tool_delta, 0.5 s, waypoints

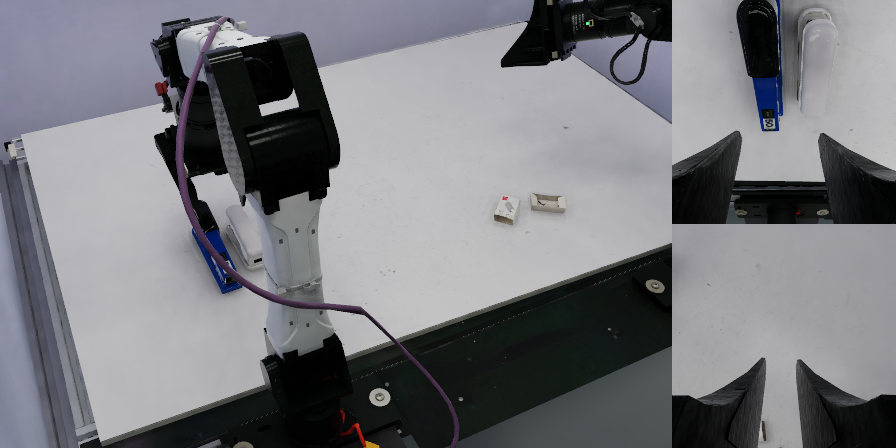R 275 543 989, -84 36 41, 51 27 82, 26. L -165 640 753, -8 98 19, 90 -1 44, 60. Camera 755, 0 67 74, 100 0 0

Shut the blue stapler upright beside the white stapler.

R499501500501499500501 L496512458500530500510
